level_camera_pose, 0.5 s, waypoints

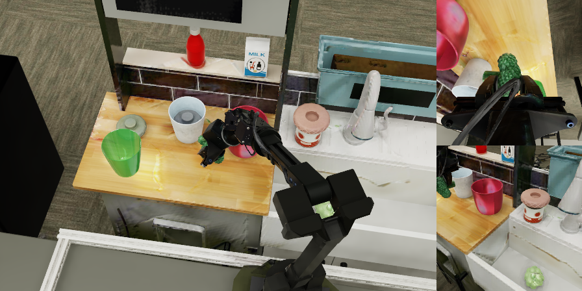R -14 830 580, -41 86 31, -48 9 -87, 27. Camera 1091, 0 82 58, 100 0 0
R496707395459586531452509413027

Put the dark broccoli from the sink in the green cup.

R458703401445582516480506402000
